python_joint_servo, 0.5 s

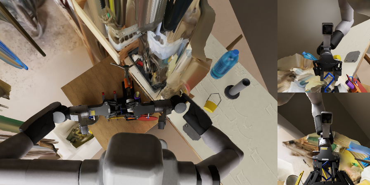R joints 20 43 -45 -109 19 -38 42, 260 68 255, -17 98 13, 72 3 69, 23. L joints -54 89 89 -121 -18 -45 -14, 279 92 234, 18 -98 -13, -74 -5 -67, 23. Camera 46 10 1223, 30 -1 -95, 3 -100 1
right.servo_j([0.344, 0.745, -0.791, -1.898, 0.330, -0.670, 0.740])
right.gripper.move(0.023)
left.servo_j([-0.941, 1.551, 1.552, -2.118, -0.317, -0.777, -0.242])
left.gripper.move(0.023)

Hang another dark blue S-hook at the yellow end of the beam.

right.servo_j([0.344, 0.745, -0.792, -1.897, 0.329, -0.670, 0.739])
right.gripper.move(0.034)
left.servo_j([-0.941, 1.552, 1.554, -2.117, -0.317, -0.776, -0.246])
left.gripper.move(0.000)
